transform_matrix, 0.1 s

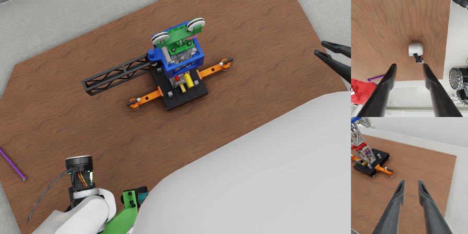R 243 -270 175, 85 38 -37, 39 -92 -6, 17. L 197 191 75, 13 19 -97, -96 27 -8, 35. Camera 151 45 817, 15 -8 -99, -45 -89 0
right matrix: 0.364 0.389 0.847 0.243 0.097 -0.920 0.381 -0.270 0.926 -0.056 -0.372 0.175; gripper: 0.017
left matrix: -0.245 -0.960 0.133 0.197 -0.944 0.268 0.195 0.191 -0.223 -0.077 -0.972 0.075; gripper: 0.035

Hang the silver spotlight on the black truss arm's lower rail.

right matrix: 0.356 0.396 0.846 0.243 0.115 -0.917 0.381 -0.274 0.927 -0.038 -0.372 0.175
left matrix: -0.250 -0.961 0.117 0.196 -0.941 0.270 0.205 0.192 -0.228 -0.059 -0.972 0.074; gripper: 0.034
